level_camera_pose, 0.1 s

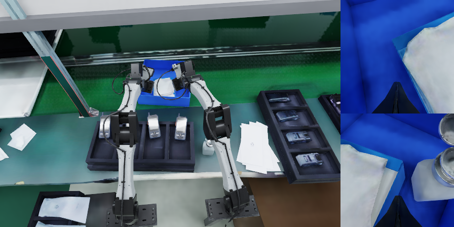R 21 806 766, -34 69 63, 88 0 47, 0. L -138 812 748, 22 74 63, 94 1 -34, 0. Camera 889, -2 83 56, 100 2 0
R505701441466569563588500547000 L466703437522574563594501466000

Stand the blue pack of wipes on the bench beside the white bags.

R504707441465572560587501549000 L466707438522575562594499467000
